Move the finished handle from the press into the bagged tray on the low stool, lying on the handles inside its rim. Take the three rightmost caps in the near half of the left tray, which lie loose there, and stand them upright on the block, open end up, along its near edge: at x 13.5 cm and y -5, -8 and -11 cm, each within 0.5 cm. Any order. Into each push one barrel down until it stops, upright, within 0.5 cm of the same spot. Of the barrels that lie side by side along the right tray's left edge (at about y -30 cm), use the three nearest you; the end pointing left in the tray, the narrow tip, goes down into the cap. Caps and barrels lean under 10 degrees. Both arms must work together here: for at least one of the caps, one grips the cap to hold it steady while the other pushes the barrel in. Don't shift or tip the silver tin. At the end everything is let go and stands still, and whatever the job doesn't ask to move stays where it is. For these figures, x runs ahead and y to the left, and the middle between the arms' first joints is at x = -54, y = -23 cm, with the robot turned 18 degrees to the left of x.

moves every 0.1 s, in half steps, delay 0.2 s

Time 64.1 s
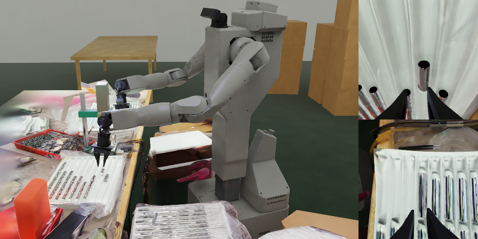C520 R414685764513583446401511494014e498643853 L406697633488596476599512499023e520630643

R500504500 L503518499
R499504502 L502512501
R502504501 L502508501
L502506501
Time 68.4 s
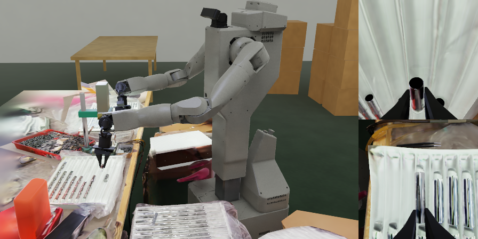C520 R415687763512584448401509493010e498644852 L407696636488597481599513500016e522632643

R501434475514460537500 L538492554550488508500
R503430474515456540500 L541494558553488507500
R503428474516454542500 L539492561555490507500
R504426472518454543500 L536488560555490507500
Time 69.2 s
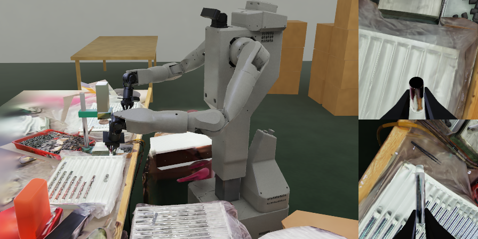C520 R420672754490595472426474438010e490633856 L415683658472584546595517528016e538644638

R494450453517456540500 L505514591557490508500
R490458441517456540500 L499516602557492508500
R486466429516454542500 L495518600554492509500
R484472422516454542500 L494518592550492508500
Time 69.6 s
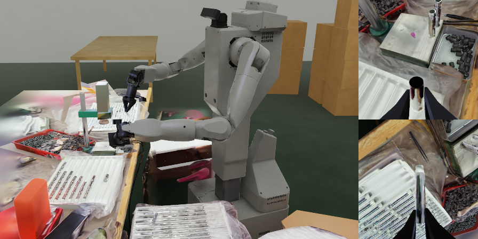C520 R421665748471593480458469415010e486630854 L417683672461558572591510541016e545655646

R482472421515456540500 L493516576540494506500
R480470422515456540500 L490514562532494505500
R480470422517456540500 L480508548518496502500
R480472427517456540500 L471506538508498501500
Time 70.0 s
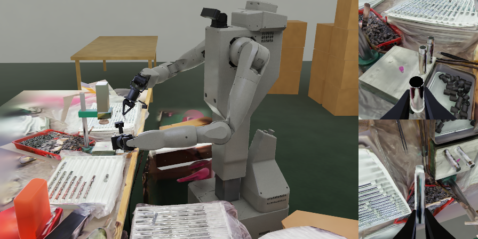C520 R419665733452585479497475403010e482631846 L415686688454531584588501548016e547662660

R482472434515462535500 L473502528
R482472444514466531500 L475498521
R481474459510476525500 L486504516
R483474470506484519500 L490508511
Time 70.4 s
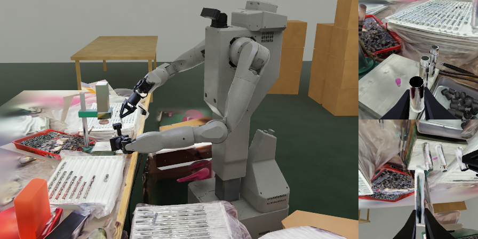C520 R417664720438574473531491405010e478632840 L411688694453525585587498549016e544663666

R488476487501494509500 L495506507
R491478495 L497502503
R492478499 L497496501
R492480499 L497494503
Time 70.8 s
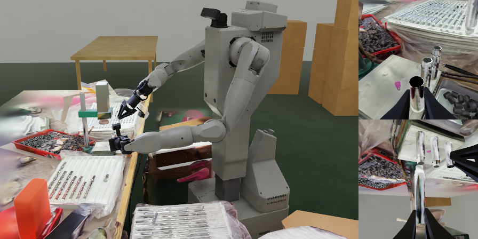C520 R415663715434569469541499409010e476631837 L410689696453525585587498549016e542662667

R494480500 L497496501
R494480500
R494484500 L497496501
R496490500 L497496501
R499496502
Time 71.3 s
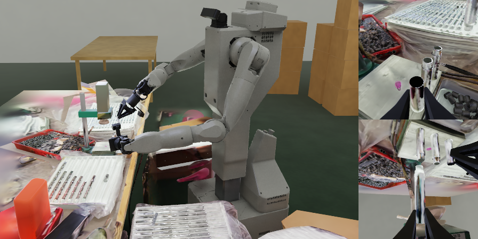C520 R414662715434569469541498409010e476630837 L410689696453525585587498549016e542662667

hold
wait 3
R496504482 L499502502
R492510465 L500504500
R485514441 L500506500
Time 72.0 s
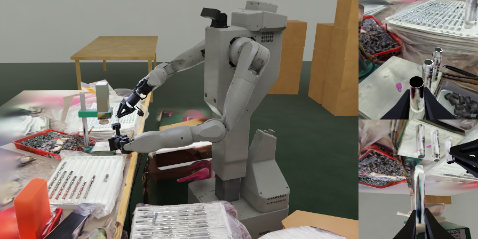C520 R414661714434568469541498409010e475630836 L409689696453524585587498549016e542662667

R486518427 L500508500
R487518431 L500508500
R490514441 L500506500
R492514463 L500504500
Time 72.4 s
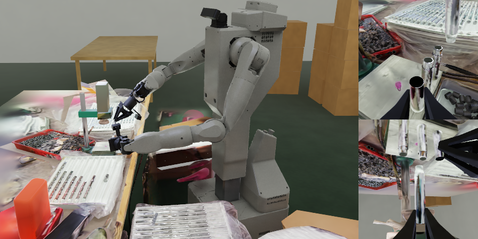C520 R411664704434569469540498408010e473633827 L409690696453524585587498549016e542662667

R493518478 L499504497
R494524493 L499504497
R495526496
R497516497
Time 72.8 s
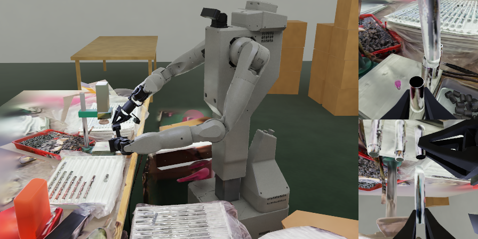C520 R410667697434569469541498409010e472635820 L409691696453524585587498549016e542662668

R500508496
R501504496
R501504498
R502506501
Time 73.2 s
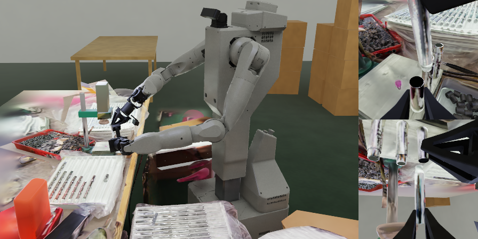C520 R409668697434568469541498409010e472635819 L409691696453524585587498549016e541662668

R500504500
R500504500
hold
hold
hold
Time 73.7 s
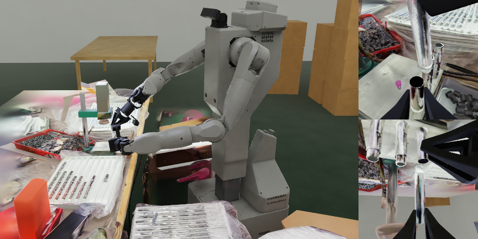C520 R409669697434568469541498409010e472635819 L409691696453524585587498549016e541662668

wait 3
R500510496
R499518491
R499524491
R498522493
R497514497
R497510501
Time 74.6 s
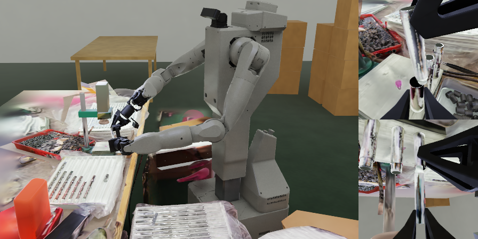C520 R409672696434568469541498409010e473636818 L409691696453524585587498549016e541662668

R500506500
R502506501
R502506501
R502508501
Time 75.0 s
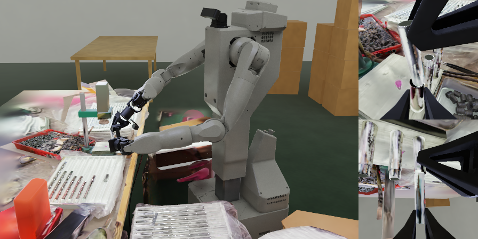C520 R408674695434568469541498409010e473637817 L409691696453524585587498549016e541662668

R502508501
R499506502
R500506500
R500506500
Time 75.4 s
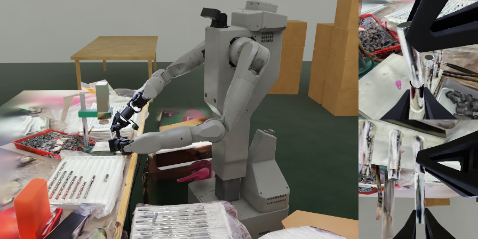C520 R408674695433568469541498409010e473637817 L409691696453524585587498549016e541662668

R498504499
hold
R499500502497500508500
R503500503495500513500
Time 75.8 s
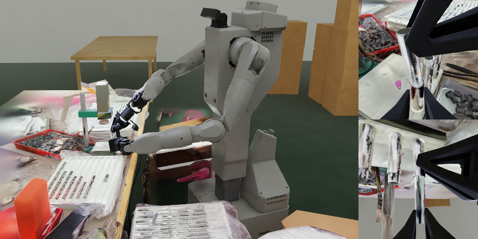C520 R408675695434568469541498409010e473637817 L409691696453524585587498549016e541662667

R507502505493500514500
R509502503491498514505
R508500503494498511500
R506500502495500507500
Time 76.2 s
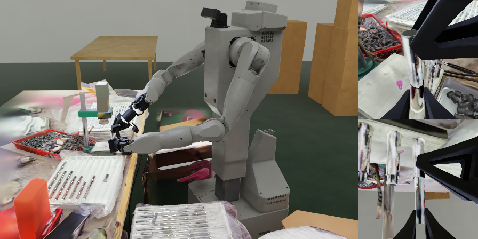C520 R409675695428561467541498409010e474638818 L409691696452524584587499550016e541662667

hold
hold
hold
R500496500
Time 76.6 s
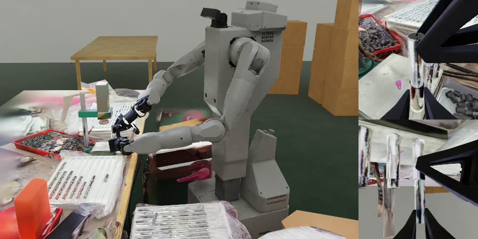C520 R410676696426557465541497409010e476639820 L409691696453524585587499549016e541662667

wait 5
R502498501
R502502501
R502506501
R500512500
R502518501
R502526501504500495500
R501534503506500489500
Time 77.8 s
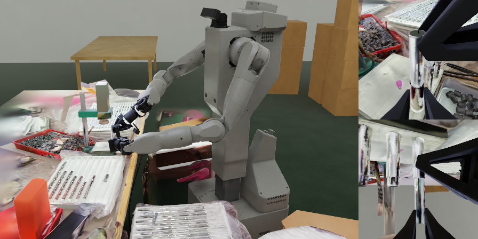C520 R410676696425556465541497409010e476639820 L409691696453524585587499549016e541662667

R499530502510500478500
R499526502513500471500
R500518500515500469500
R499512497515500469500
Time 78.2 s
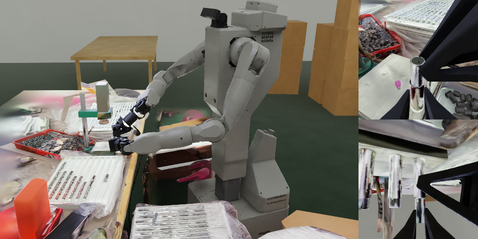C520 R410682696432566467541497409010e475639819 L409691696453524585587499549016e541662667

R499510497511500476500
R498508499508502484500
R497504501505502493500
hold
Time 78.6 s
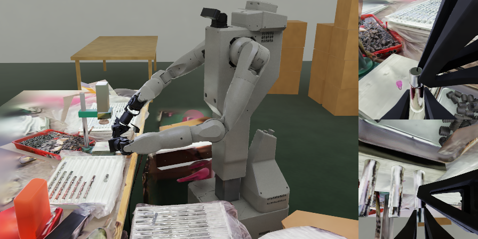C520 R410684696446580473541497409009e473638814 L409691696452524584587499549016e541662667

hold
hold
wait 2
R498502499500500500514
R498502499500500500506
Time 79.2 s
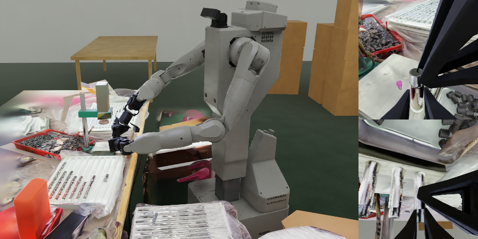C520 R410684696447581475540498409008e473637813 L409691696452524584587499550016e541662667

hold
hold
hold
hold
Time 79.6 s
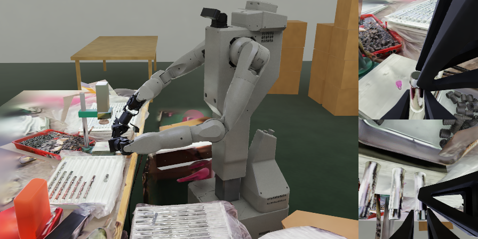C520 R410685696447581475540498408015e473637813 L409691696452524585587499549016e541662667

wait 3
R499488502
R497476501
R510468508 L500500500500500500514
R522460515 L499500502500500500513
R527464544 L500500500500500500508
R524472573
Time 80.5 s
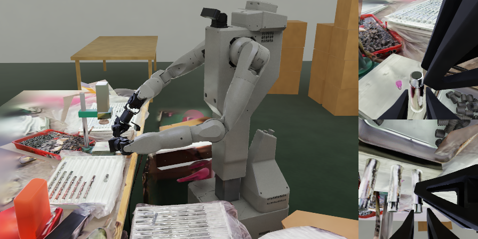C520 R413681696448581475541498409015e473637815 L409691696452524585587499549024e541662667

R521474606 L510498484
R524480620 L519496466
R516488585 L517500472
R516488572 L520496458
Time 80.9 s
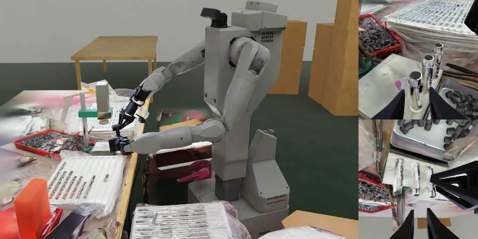C520 R418674709448581473542497409015e474634827 L410690696453524585587499549028e542662667

R519482571 L525488454
R524482562 L533470446
R508490560e524488551 L532458437
R503498533e516498525 L526460448
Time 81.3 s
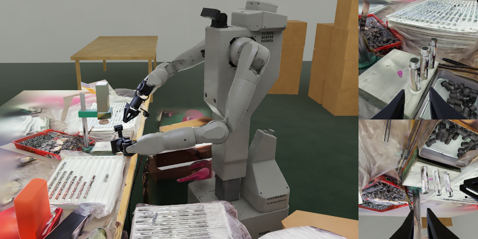C520 R422671723448581474542497409015e478630841 L414688689453524585587499549028e545663663

R507504511 L519470465
R506504500 L513486483
L507498498
L503502503
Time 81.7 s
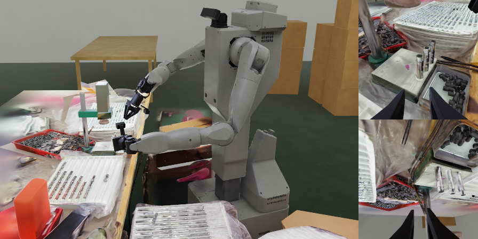C520 R422670729447581475540498408015e480628848 L418681678452525584587499550028e550663657

hold
hold
hold
hold
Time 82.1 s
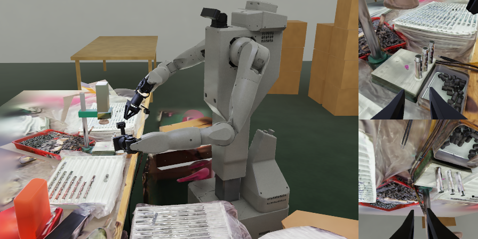C520 R422670729447581475540498408015e480628848 L419681678452525584587499550028e550663657

hold
hold
hold
hold
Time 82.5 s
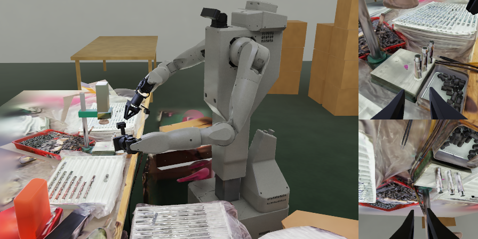C520 R422670729447581475540498408015e480628848 L419681679452525584587499549028e551663657

hold
hold
hold
hold
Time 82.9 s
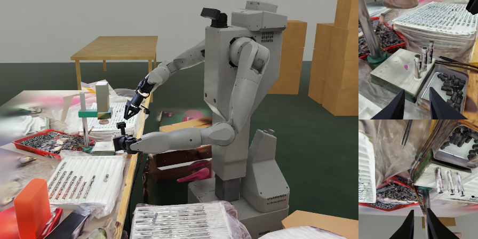C520 R422670729447581475540498408015e480628848 L419681679452525584587499549028e551663657

done
